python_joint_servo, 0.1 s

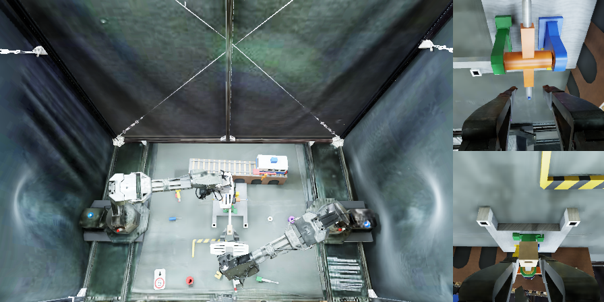R joints 25 38 -17 -39 93 -57, -59 -9 96, 71 -2 -70, 2 100 -1, 22. L joints 12 18 -4 -4 60 -168, 82 -28 129, -1 -26 -97, 100 -1 -1, 28. Camera -228 7 1228, 44 0 -90, 0 -100 0
right.servo_j([0.430, 0.657, -0.303, -0.688, 1.618, -0.990])
right.gripper.move(0.022)
left.servo_j([0.201, 0.318, -0.079, -0.071, 1.049, -2.925])
left.gripper.move(0.028)

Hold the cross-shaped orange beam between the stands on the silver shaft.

right.servo_j([0.431, 0.652, -0.300, -0.687, 1.617, -0.991])
right.gripper.move(0.033)
left.gripper.move(0.029)
